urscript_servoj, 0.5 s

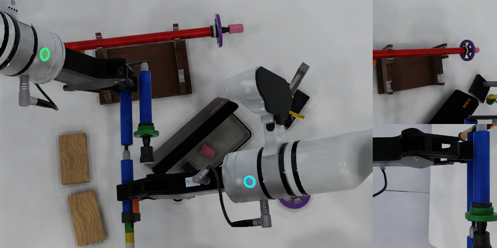R joints 18 109 -109 -104 -105 -64 215, 265 71 209, 10 86 -50, -1 -50 -86, 15. L joints -59 -90 99 61 98 88 156, 399 62 221, 1 -51 -86, -14 -85 50, 15. Camera 152 22 924, 25 -4 -97, -16 -99 0
servoj([0.3223, 1.9001, -1.9067, -1.8182, -1.8412, -1.1132, 3.7531]) # right
rq_move(194) # right
servoj([-1.0367, -1.5733, 1.7350, 1.0710, 1.7125, 1.5408, 2.7206]) # left
rq_move(194) # left

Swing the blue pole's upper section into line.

servoj([0.3654, 1.8961, -1.8769, -1.7625, -1.8174, -1.1135, 3.7360]) # right
rq_move(255) # right
servoj([-1.0387, -1.5737, 1.7343, 1.0644, 1.7149, 1.5429, 2.7248]) # left
rq_move(255) # left
